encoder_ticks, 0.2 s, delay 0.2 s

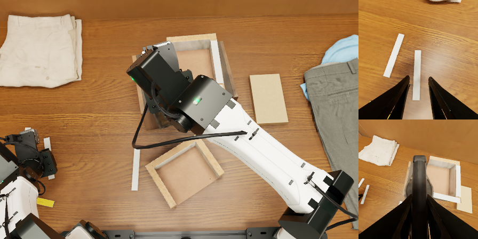R joints 49 105 110 -61 21 26, 342 54 294, 62 17 -76, 28 -96 2, 26. L joints 44 75 31 -16 16 25, 237 416 55, 53 12 -84, 25 -97 2, 38. Camera 27 23 907, 35 0 -94, -2 -100 -1
2604,3239,3304,1353,2288,2342,26,2549,2906,2396,1869,2228,2334,38

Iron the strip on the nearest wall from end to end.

2568,3202,3268,1349,2262,2309,0,2549,2906,2396,1869,2228,2334,37
